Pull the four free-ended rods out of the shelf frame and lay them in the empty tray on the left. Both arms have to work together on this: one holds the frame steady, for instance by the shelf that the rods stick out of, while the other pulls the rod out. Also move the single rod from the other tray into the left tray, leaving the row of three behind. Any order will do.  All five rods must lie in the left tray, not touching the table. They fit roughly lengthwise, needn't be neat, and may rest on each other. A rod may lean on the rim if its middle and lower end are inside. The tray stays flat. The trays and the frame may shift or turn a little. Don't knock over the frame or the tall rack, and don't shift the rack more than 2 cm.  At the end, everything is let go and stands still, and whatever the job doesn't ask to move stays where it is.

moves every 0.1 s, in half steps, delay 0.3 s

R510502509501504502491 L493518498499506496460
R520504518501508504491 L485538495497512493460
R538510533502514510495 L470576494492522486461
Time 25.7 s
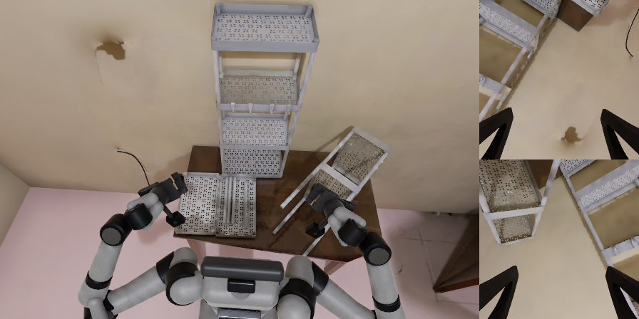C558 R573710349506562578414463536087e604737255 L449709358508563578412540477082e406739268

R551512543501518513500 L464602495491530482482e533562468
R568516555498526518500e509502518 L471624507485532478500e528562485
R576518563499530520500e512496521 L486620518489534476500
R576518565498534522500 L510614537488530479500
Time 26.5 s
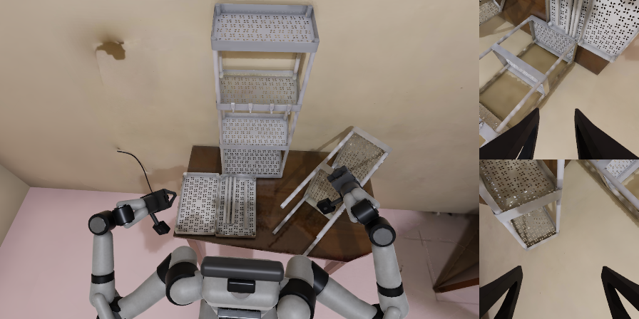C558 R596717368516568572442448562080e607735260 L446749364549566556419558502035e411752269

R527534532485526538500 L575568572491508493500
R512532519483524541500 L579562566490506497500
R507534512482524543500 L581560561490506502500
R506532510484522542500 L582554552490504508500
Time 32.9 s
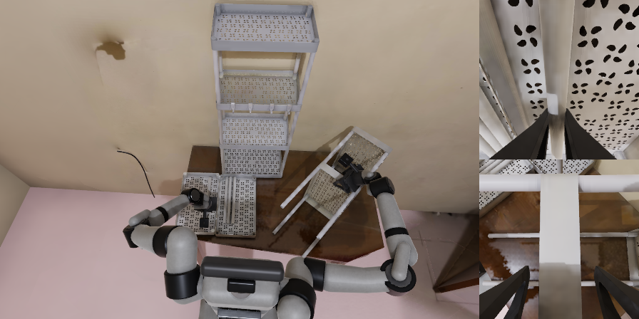C558 R610769393459582540570500572065e614717287 L467841390500597522400499503014e423740325

R497504497e504492499 L504504499
R495488504 L504504499
R499484509 L501504497
R501504497 L501504497
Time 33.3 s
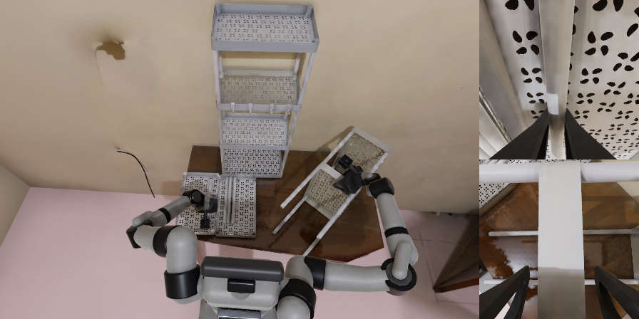C558 R609772392458582538570503571065e614716287 L467842390500597522400499503014e424742326

R503508497
R500504500
hold
hold
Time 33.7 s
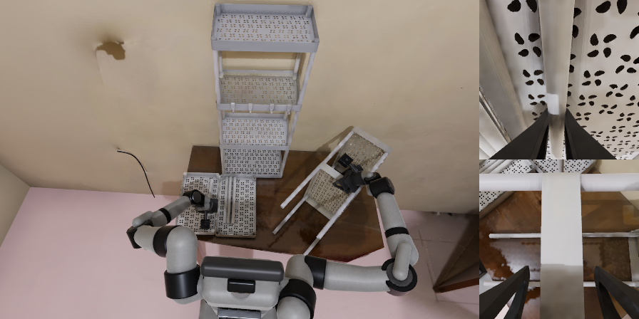C558 R609770393458582539570501572065e614716286 L468843390500598522400499503015e424742326

hold
hold
hold
hold
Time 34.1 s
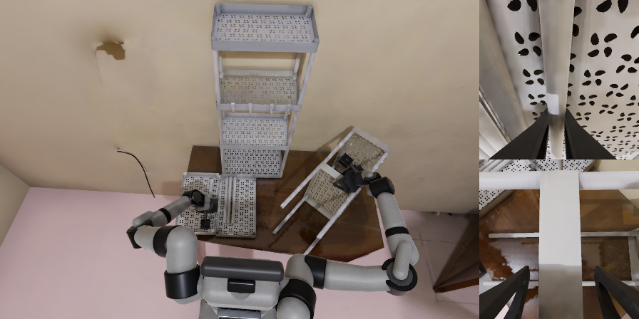C558 R610770393458582539570501572065e614716287 L468843390500597522400500503015e424742326

hold
R499500498500500500460 L500498500500502500526
R499500496502500499460 L500496500500502500526
R499500498500500500460 L500476500500500500520
R502500499500502500467 L499456498
R502498499500502500467 L507420502501504502500
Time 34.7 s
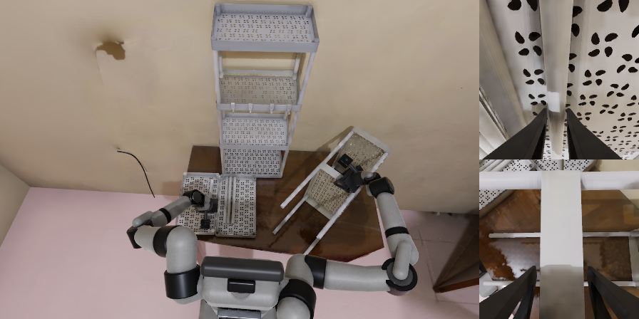C558 R609770393458582539569501572034e615716287 L468843390501597522400500503036e423741325

R502498499500502500467 L511396502501506504500
L539384502503512503500
L556386500503516503500
L573396494501518504500
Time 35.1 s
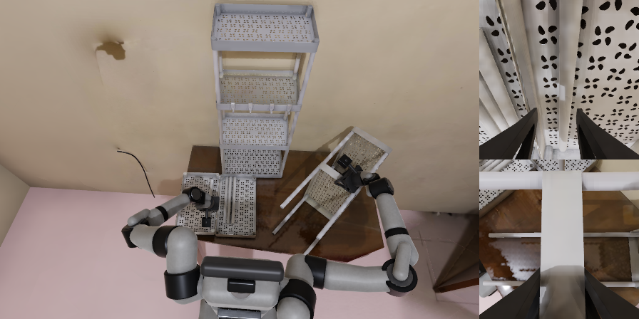C558 R609770393458582539569501572034e615716286 L473826390503597522400502506039e420734326

L581402495501520504500
L594408494503522503500
L608410491504524500500
L607414489503526501500
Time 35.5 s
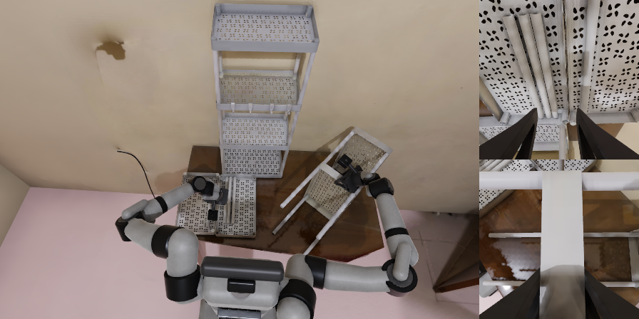C558 R609770392459582539570501572034e615716286 L488806389504597523402500518039e422726330

L605414490503524501500
L606414492504524500500
L604418492503524503500
L605420490503524503500
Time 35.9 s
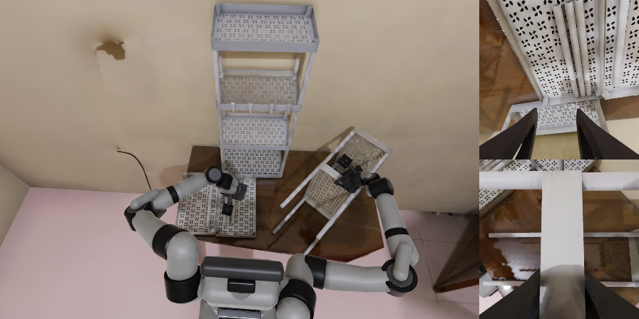C558 R609770392459582539570501572034e615716286 L507791387508597523405501532039e429722337

L607416489504524500500
L606416487504524500500
L605418490505524502500
L612420490504524500500
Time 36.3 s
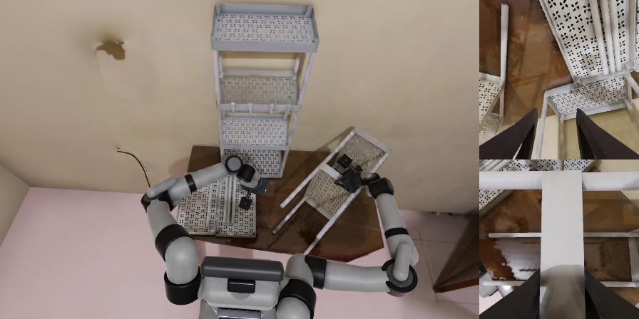C558 R609770392459582539570501572034e615716286 L528776385512597522411501546039e444717345

L615424486504524500500
L606444487504524500500
L598462488504522500500e602466498
L576502492503516501500e581490495
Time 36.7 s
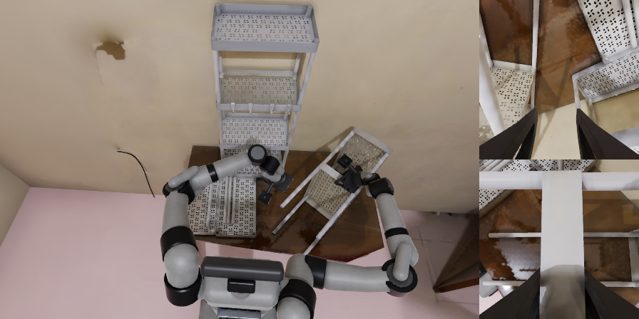C558 R609770392459582539570501572034e615716286 L553760384516596521421500561039e464709349

L557528493503514501500
L534548493500508500500
L516554496
L504542499
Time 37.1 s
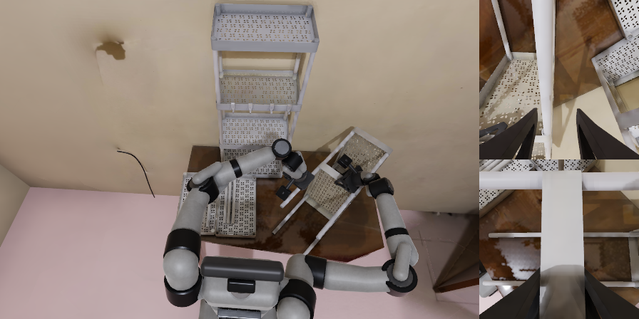C558 R609770392459582539570501572034e615716286 L567760383518596522427498569039e478708349

L498534501
L502518495
L502508493
L500502496
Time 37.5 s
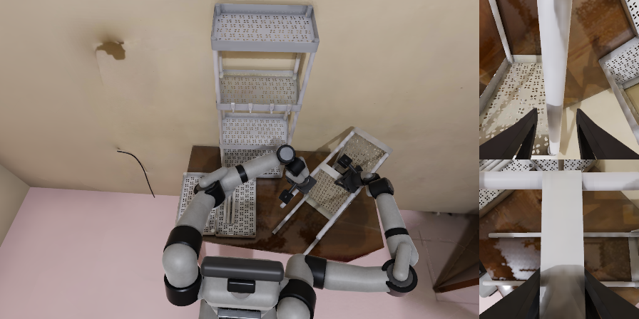C558 R609770392459582539570501572034e615716286 L568767384519596522427499569039e481713349

hold
hold
L499502498501502502468
L499502498501502502468
L499500498500502500482
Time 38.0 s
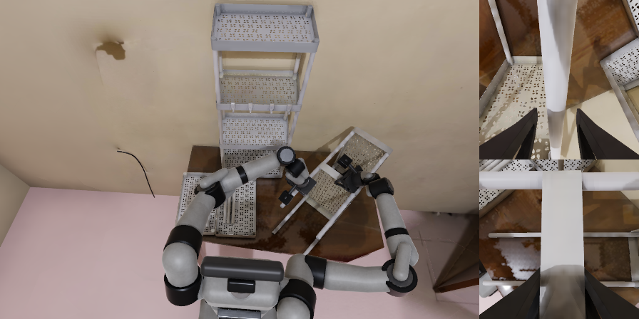C558 R609770392459582539570501572034e615716286 L568768383518596521427499569032e481714349

L500500500500500500493
L498500501500500500493
L498500501500500500493
L490500491
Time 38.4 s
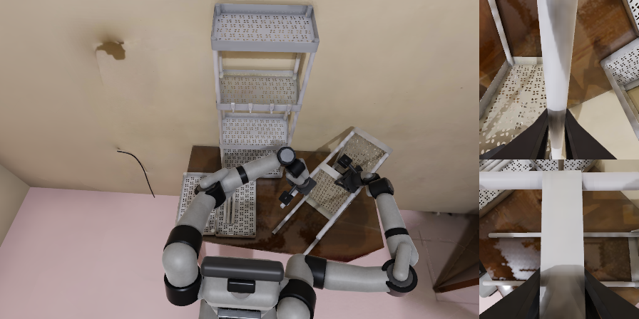C558 R609770392459582539570501572034e615716286 L568768383518596521428499569015e480714349

L482500481
L477500473
R507500502 L474502471
R509500501 L463504465
R509500501 L451504461
R502502499 L414518482501488502490
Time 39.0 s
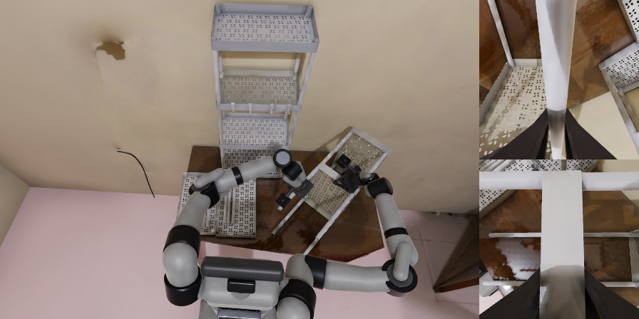C558 R608770392458582539569501572034e615716286 L564769377519596521429499570015e472715349

L383538497501480504490
L365556511501476504490
L362562520501474504490
L365562528499472503490
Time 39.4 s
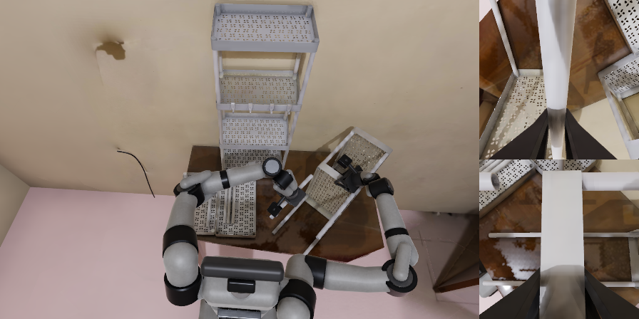C558 R609770392458582539570501572034e615716286 L548772371518596522425499566015e456717347

L369562527498472501490
L371560528500472500490
L372560530500474500490
L372558534500474500490
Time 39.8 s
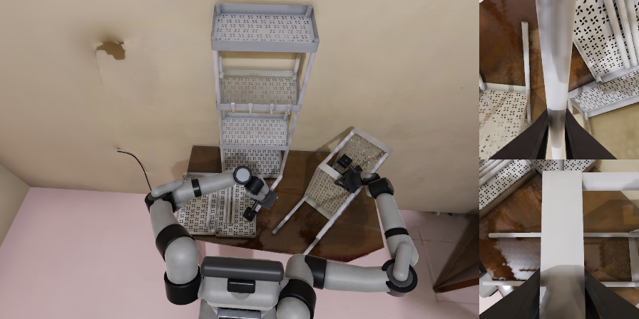C558 R609770392458582539570501572034e615716286 L525783375513596525416497555015e437720341

L372558534500472500490
L374556535500472500490
L376558534500474500490
L373558538500474500490
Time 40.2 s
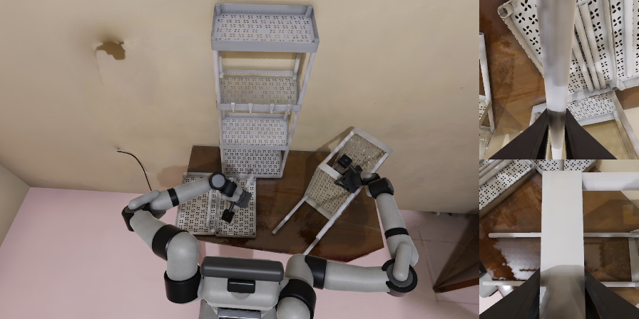C558 R609770392458582539570501572034e615716286 L500795381509596527408498540015e422722332

L369560539498472501490
L374562540500474500490
L378566540501474502490
L388582532501476502490
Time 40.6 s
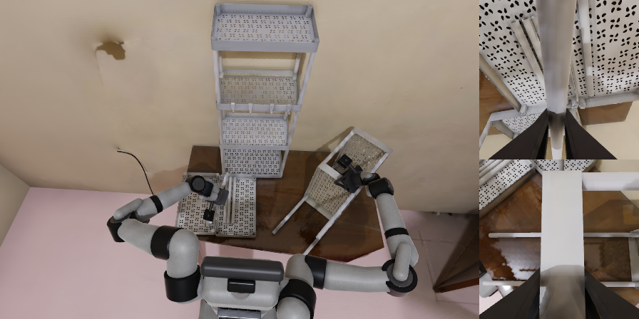C558 R609770392458582539570501572034e615716286 L476806388505596527403499524015e415722324

L400590530500478500490
L432598519499486498490
L468600512501492497490
L501584504
